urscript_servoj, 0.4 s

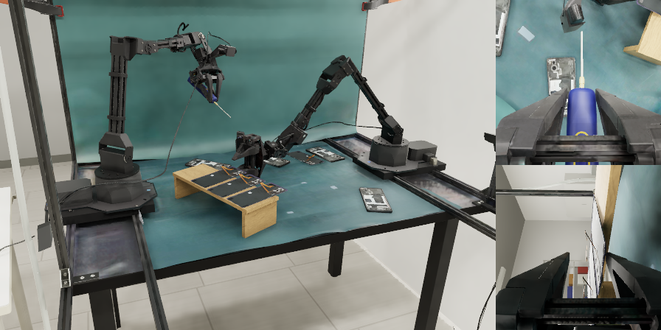R joints -11 40 17 -37 -63 109, -13 125 102, -39 92 0, 2 0 -100, 38. L joints 43 13 -13 -23 98 86, 212 124 261, -38 -17 -91, -68 72 15, 27. Camera -1128 477 553, 88 -31 -36, -33 -94 1
servoj([-0.1865, 0.7019, 0.2940, -0.6525, -1.0978, 1.9042]) # right
rq_move(96) # right
servoj([0.7453, 0.2212, -0.2267, -0.4016, 1.7149, 1.4999]) # left
rq_move(143) # left

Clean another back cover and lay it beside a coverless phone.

servoj([-0.1717, 0.7273, 0.2704, -0.6450, -1.0743, 1.9170]) # right
rq_move(255) # right
rq_move(255) # left
